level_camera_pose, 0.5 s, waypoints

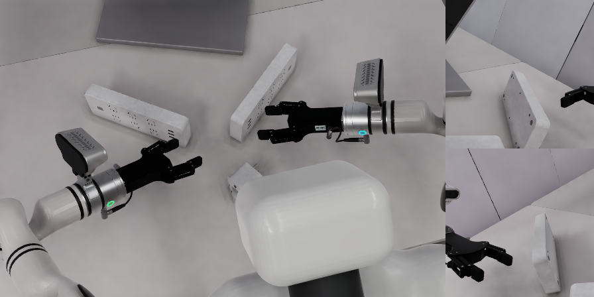R 84 905 469, -94 33 12, 24 36 90, 63. L -71 915 411, 76 34 55, 64 -37 -67, 63. Camera 1031, 0 91 42, 100 0 0
R521726367406533512524536590063 L482729353576534555564463433063

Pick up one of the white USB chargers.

R521728366411545498510524597063 L480727351576543549563472428063
